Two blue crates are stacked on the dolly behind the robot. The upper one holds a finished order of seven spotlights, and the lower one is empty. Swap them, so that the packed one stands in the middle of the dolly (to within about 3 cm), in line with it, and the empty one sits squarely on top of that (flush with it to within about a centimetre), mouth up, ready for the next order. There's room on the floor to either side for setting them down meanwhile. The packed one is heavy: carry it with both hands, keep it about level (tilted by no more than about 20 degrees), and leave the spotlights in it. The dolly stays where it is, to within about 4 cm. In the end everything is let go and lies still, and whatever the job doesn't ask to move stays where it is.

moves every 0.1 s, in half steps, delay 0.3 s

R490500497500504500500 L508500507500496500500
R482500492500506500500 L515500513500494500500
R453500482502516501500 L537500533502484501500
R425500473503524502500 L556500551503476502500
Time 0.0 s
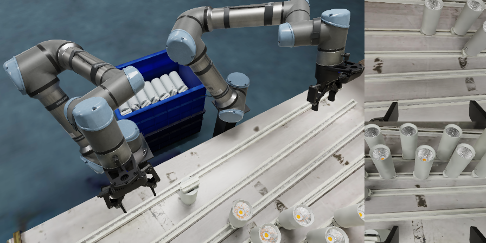C557 R474666293525587458414500449087 L632670382520589460414496449087

R384500465505538503500 L584500583505464503500
R351500462508548502500 L606500609507454504500
R315500465510558503500 L617498641506444506500
R290500471511566502500 L626498665508438507500
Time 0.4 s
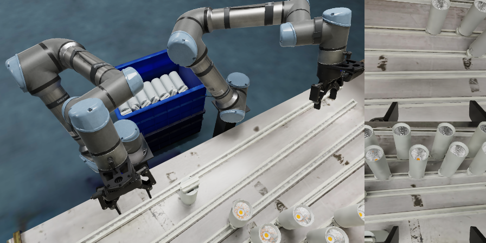C557 R468666290521588457410500456087 L637670386523590462418496443087

R273500485511570502500 L621498687508432507500
R264500498511574502500 L614500699507430508500
R262502517512574500500 L599502712507428508500
R260506532512576500500 L586504718507428508500
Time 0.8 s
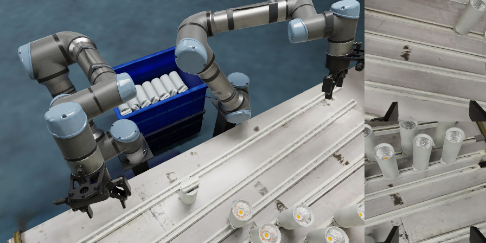C557 R449666286511590457403500475087 L650670400528591469431496428087

R264510553513576498500 L566508725506428510500
R267512569513576498500 L553512729506428510500
R273516589513574498500 L533516731503428511500
R281520604512574495500 L519518735503428511500
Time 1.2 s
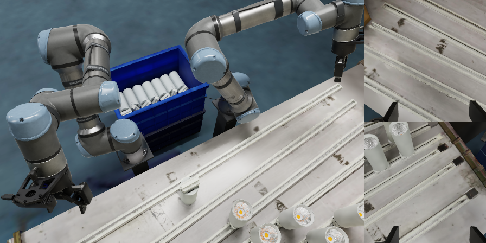C557 R421666287498591460400500506087 L663671425532593481455497411087

R291524622512574495500 L500522733501428510500
R299528636510574494500 L485524734501428510500
R312530650510574494500 L467528730501428510500
R322534661508574493500 L451532726500430512500
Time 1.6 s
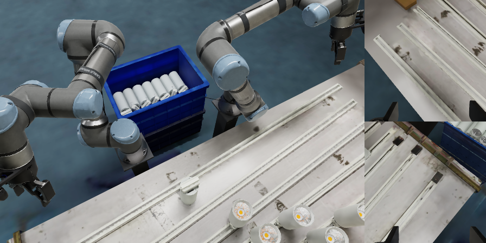C557 R390669298486594468408500540087 L668673456532595493488497401087

R336538676509574492500 L433536720498430511500
R347542684508574491500 L419540717498430511500
R364546696508574491500 L403542708497430510500
R377548706506572490500 L391546701497430510500
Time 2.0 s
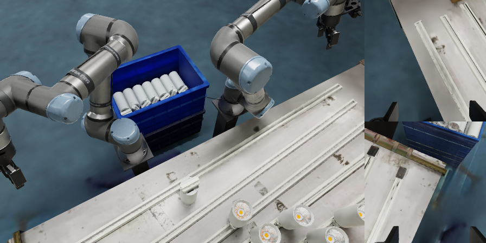C557 R367672316480595477425500566087 L664676483528596503517498402087

R395552714506572490500 L377548690496430511500
R408554719506572490500 L366552681494430510500
R427558723504572489500 L352554669494430510500
R441560727504572489500 L342556658495432509500
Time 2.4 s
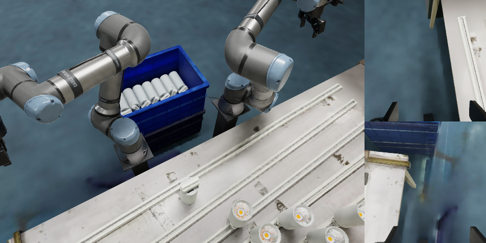C557 R350678339478597486448500586087 L653681508522597509545498411087

R459562731503572488500 L331560645493432508500
R475564732502570489500 L323562636493432508500
R492568733500570488500 L314564619492432507500
R507570732500570488500 L308566609492432507500
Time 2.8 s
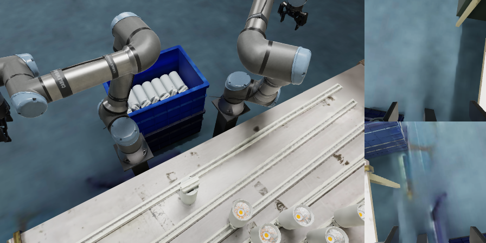C557 R342683363479598494472500596087 L638687526516598512566498425087

R527572730500570488500 L302570591492432507500
R539574728500570488500 L297572579492434507500
R557578722497570489500 L293574563491434504500
R570580718497570489500 L291576550491434504500
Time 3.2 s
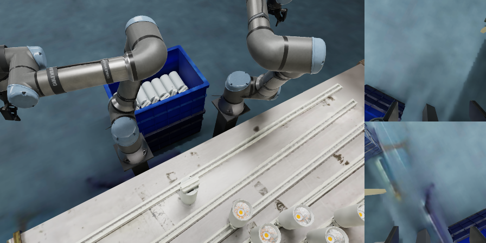C557 R340692394484599501505500600087 L613695543509599512586499449087

R586582711496568491500 L288578535489434503500
R599584705496568491500 L286580522489434503500
R614588695496568491500 L289584505490436501500
R623594687494566490500 L289588494490436501500
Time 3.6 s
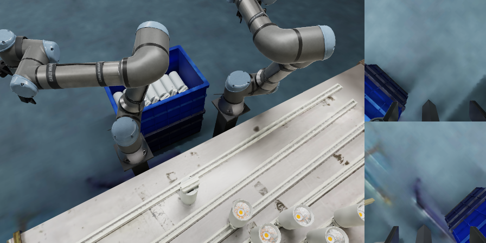C557 R347702421489599504534500594087 L589704551504599510597499475087

R635602675493566492500 L295596479490436501500
R641608664493564492500 L299604467491438499500
R647620649492562493500 L311616456491440499500
R651630635492560493500 L318626448491442499500
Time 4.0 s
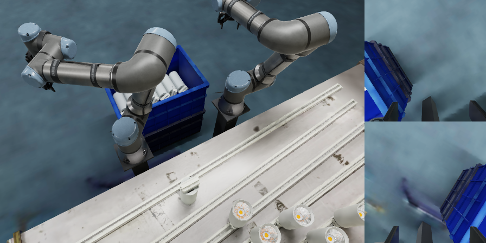C557 R360712444494600505558500581087 L563714552501600507600499501087

R647648617492556493500 L335642442492446498500
R643664603494552494500 L349656438492450498500
R624676581495544497500 L378668443494458499500
R605686563495536497500 L403676449494466499500
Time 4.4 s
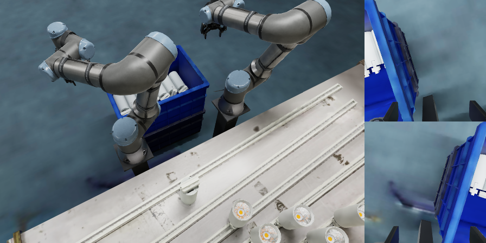C557 R375725460498600503575500566087 L543726548500600504597500523087

R574674540497526498500 L434664462496476500500
R551660525498516499500 L458652473498484499500
R531624511498510499500 L478618483498490499500
R518594506 L488590489
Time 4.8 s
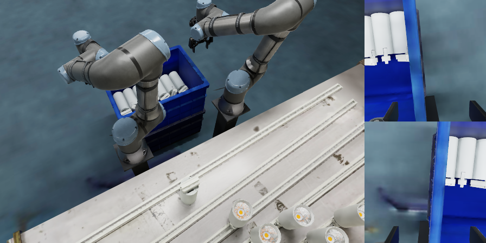C557 R391748472500600501587500549087 L526748541500600500591500542087

R509560501 L494558494
R504536500 L498534496
R503520499 L498518499
R502510501 L500510500
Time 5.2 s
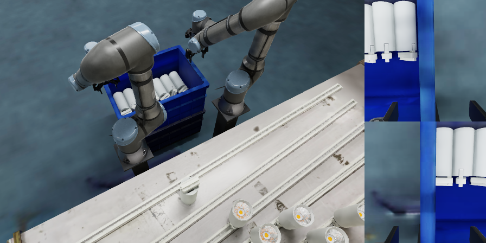C557 R395762473500600500589500546087 L523762539500600500589500545087

R500506500 L500504500
hold
hold
hold
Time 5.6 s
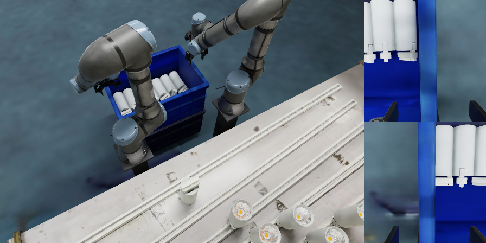C557 R395764473501600500589500545087 L523764539500600500589500546087

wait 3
R497504505 L497506505
R494510510 L493512512
R483528525 L481528528
R474542541 L470542545
R461564560500496500500 L457564567
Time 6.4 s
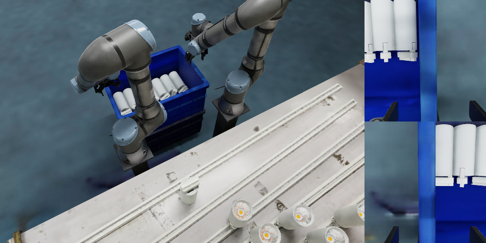C557 R395765473501600500589500545087 L523765539501600500589500546087

R452580576 L448582583
R450584579500496500482 L446586586502498501483
R451584578502496501482 L446584586502498501483
R461570563502498501460 L456568569502498501460
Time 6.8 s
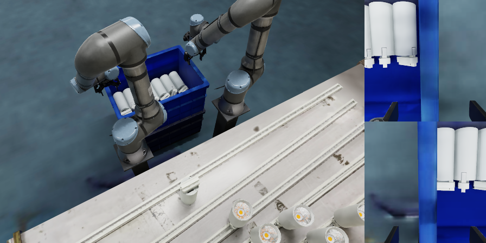C557 R392771479501600500589500545087 L520771545501600499589500546087

R469554549502498501460 L465554556500498500460
R481534533500500500471 L478534538500498500464
R488520521500500500475 L486520524500500500474
R493510512500500500489 L492510514500500500481
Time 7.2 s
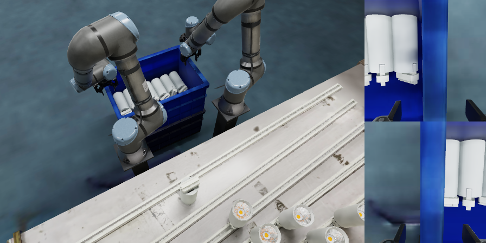C557 R387779486500600500589500546071 L514779553500600500589500546075

R496504507 L496504507500500500495
R498502503 L497502505
L498500503
hold
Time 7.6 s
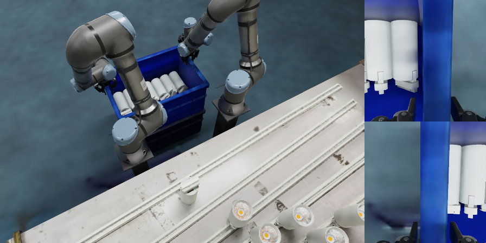C557 R385783489501600500589500546044 L512783557501600500588500547045

hold
hold
hold
hold
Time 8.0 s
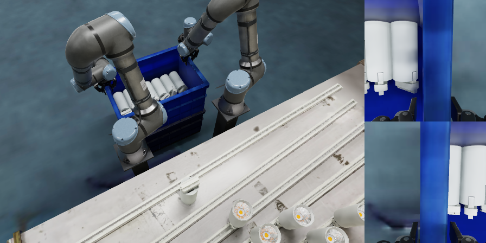C557 R385783490500600500589500547044 L512783557500600500588500547044

hold
R498498499500500500492 L500500500500500500492
R497498501500500500492 L502498501500500500492
R497496501500500500488 L501496503500500500489
R497494501500500500489 L501496503
R498494499500500500493 L499494502502500501490
R498492499500500500493 L499492502502500501494
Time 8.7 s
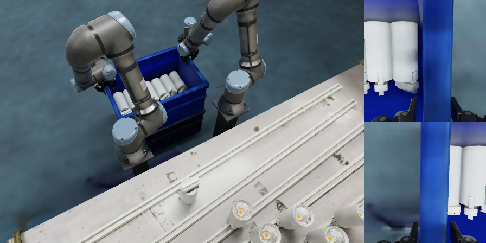C557 R385783490500600500588500547040 L512783557500600500588500547042

R500492500500500500493 L499492502502500501491
R500492500500500500493 L500492500500500500493
R499492502500500500482 L500494500500500500482
R498490503500500500482 L499492502500500500483
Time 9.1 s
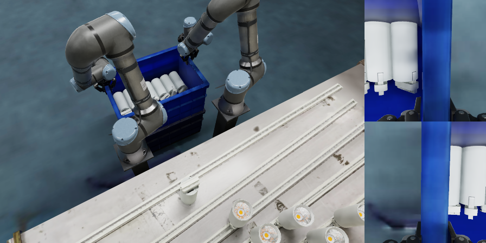C557 R385782490500600500588500547031 L512782557500600500588500547032

R497488505502500501469 L498490503502500501470
R494486506502500501469 L497488505502500501470
R493476508502500501469 L494478506502500501470
R493468508 L494468506
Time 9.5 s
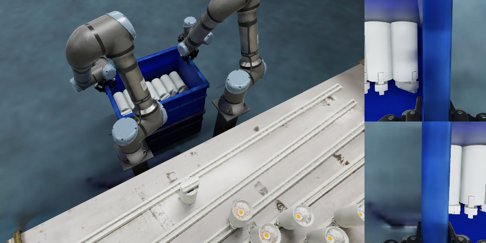C557 R385782489501600499588499547031 L512782557501600499588500547031

R479444500 L480446498
R467424490 L467424490
R423418465 L423418465
R387418444 L387420444
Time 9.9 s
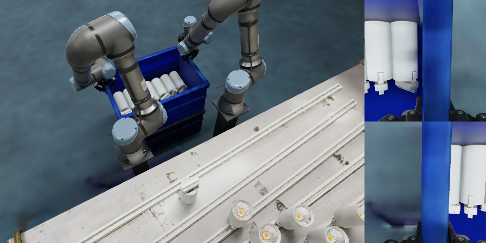C557 R385780489501600499588499547031 L512780557501600499588500547031

R347436421 L349436422
R322452404 L322454404
R305468394 L305470394
R295478387 L295480387
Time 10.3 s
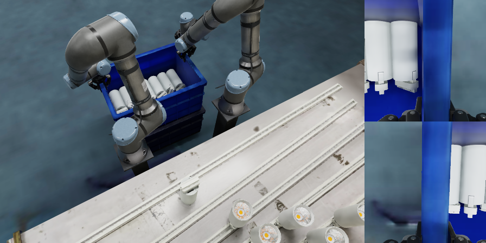C557 R376772485502600499588499547031 L503771552501600499588499547031

R292486385 L290488384
R289492381 L289494381
R290494379 L289494381
R288494380 L288496380
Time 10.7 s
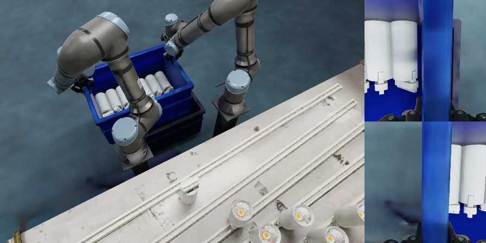C557 R353768472501600499588499547031 L480768540501600500588499547031

R289494378 L289496378
R289496378 L289496378
R289496378 L289496378
R289496378 L289494378
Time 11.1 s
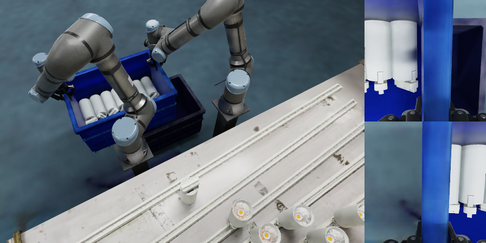C557 R328768458501600500588499547031 L456768526501600500588499547031

R288494380 L288494380
R287494382 L285494381
R285494385 L283494384
R283494389 L283494389
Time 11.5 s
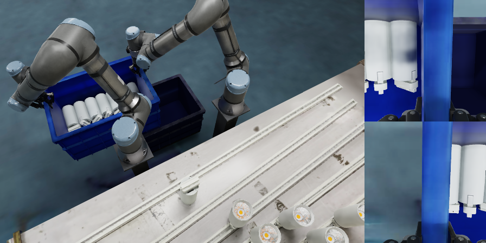C557 R303768444502600500588499547031 L431768511501600500588499547031

R281500395 L280502394
R278508400 L279508398
R282530406 L282530406
R286550411 L286550411
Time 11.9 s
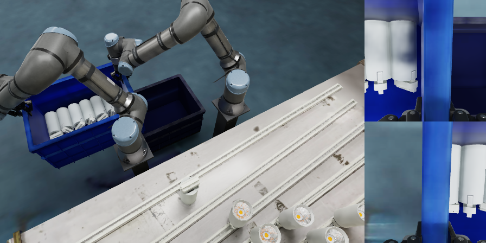C557 R278769430502600500588499547031 L405768498502600500588499547031

R303586421 L301586420
R319616430 L317618429
R350652444 L351654442
R378680455 L379680453
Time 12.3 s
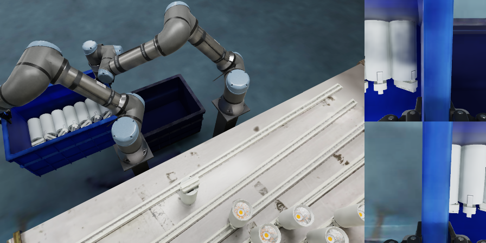C557 R252774420502600500588499547031 L380773487501600500588499547031

R415702467 L415702467
R442714476 L442714476
R464722482 L464722482
R480724486 L480726486
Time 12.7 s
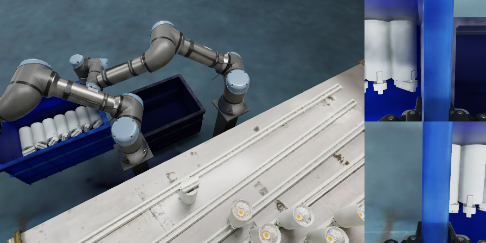C557 R237790414502600500588498547031 L364790481502600500588499547031

R489726487 L489728487
R494726487 L496728486
R502724476 L504726477
R508724466 L510724467
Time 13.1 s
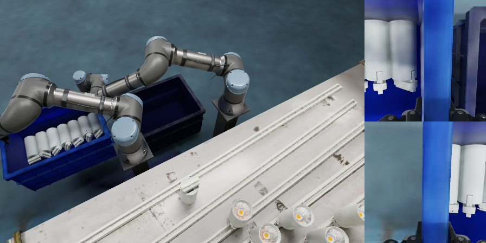C557 R232821411502600500588498547031 L359820479502600500588498547031

R511710460 L513712461
R511698458 L515698458
R507668465 L510670467
R502642473 L505644475
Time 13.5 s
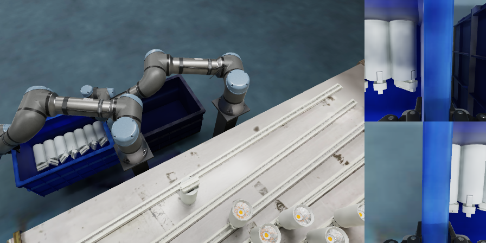C557 R234849409502600500588498547031 L361848476502600500588498547031

R497602482 L500606484
R493570489 L496574491
R491540492 L494542494
R490518494 L493520496
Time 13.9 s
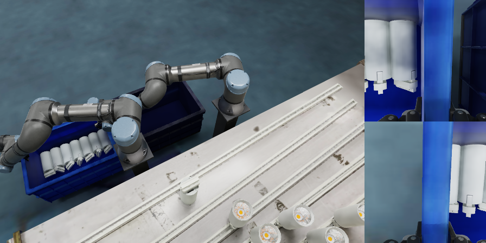C557 R236868405502600500588498547031 L363867473502600500588499547031

R489504496 L493506496
R489496496 L492500498
R489492496 L492496498
R488492497 L492494498
